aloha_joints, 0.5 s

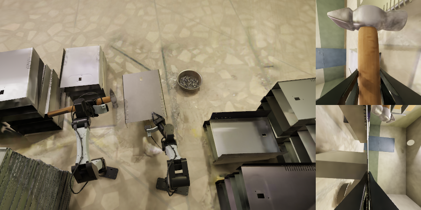R joints 19 77 30 47 -26 -96, 354 -33 234, 71 70 0, -7 7 99, 2. L joints 24 62 65 -35 19 87, 328 314 298, 87 3 -50, -47 -27 -84, 39. Camera -258 -193 1364, 52 11 -85, 21 -98 0
[0.417, 1.081, 1.137, -0.612, 0.334, 1.512, 0.40, 0.330, 1.344, 0.528, 0.819, -0.445, -1.678, 0.02]

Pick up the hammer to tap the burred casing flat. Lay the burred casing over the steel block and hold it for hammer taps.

[0.417, 1.081, 1.137, -0.612, 0.334, 1.512, 0.00, 0.290, 1.333, 0.541, 0.895, -0.224, -1.515, 0.00]
